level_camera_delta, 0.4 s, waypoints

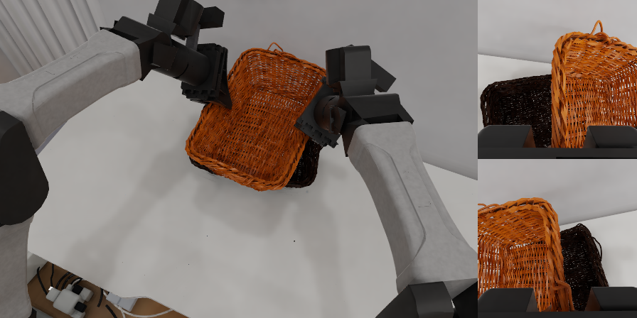R 122 564 410, -6 75 66, 82 41 -40, 13. L -29 562 469, 56 75 35, 81 -42 -41, 13. Camera 802, 0 85 52, 100 0 0

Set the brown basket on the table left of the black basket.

R496502500500499501487 L503497505499498499487
